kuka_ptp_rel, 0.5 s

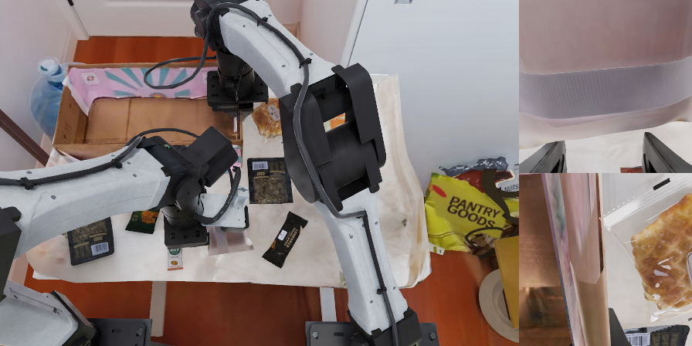R joints 29 135 121 -77 0 26, 398 -10 62, -1 -1 -100, 6 -100 0, 4. L joints -41 93 48 -46 0 43, 190 69 13, 0 1 -100, -99 -12 -1, 50. Camera -24 -51 707, 42 1 -91, 1 -100 0

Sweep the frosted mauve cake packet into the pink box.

R: PTP_REL {A1 -0.63, A2 -1.42, A3 7.07, A4 -6.41, A5 -0.19, A6 -0.44}
R: GRIP(0.0)
L: GRIP(48.7)
